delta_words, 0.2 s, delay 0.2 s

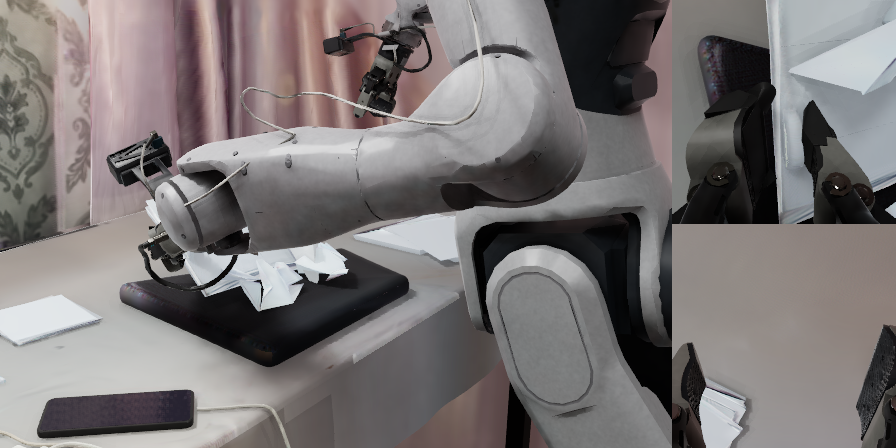R 58 286 1623, -40 91 2, 36 14 92, 88. L -196 348 1037, -31 46 83, 82 -31 48, 13. Camera 451, 0 30 96, 100 0 0

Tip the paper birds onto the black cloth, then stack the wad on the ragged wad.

R right 0 open 1 L left 10 up 5 away 10 tipaway 6 tipleft 6 close 13
